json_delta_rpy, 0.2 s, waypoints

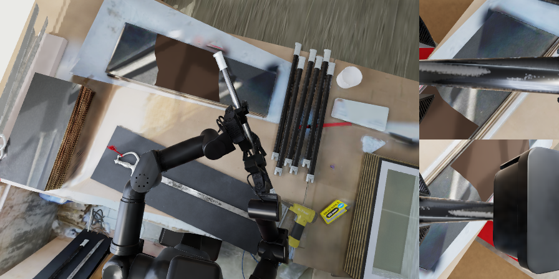R 602 -86 232, 84 40 -37, 54 -75 39, 32. L 712 13 273, 64 4 -77, -53 75 -40, 51. Camera 417 52 1190, 11 4 -99, 31 -95 0

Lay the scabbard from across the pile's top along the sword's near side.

{"right": {"position": {"x": 0.2, "y": -0.2, "z": 0.1}, "grip": 0.00}, "left": {"position": {"x": -0.5, "y": -2.3, "z": -9.5}, "rotation": {"roll": 0.4, "pitch": 0.2, "yaw": 0.0}, "grip": 0.09}}
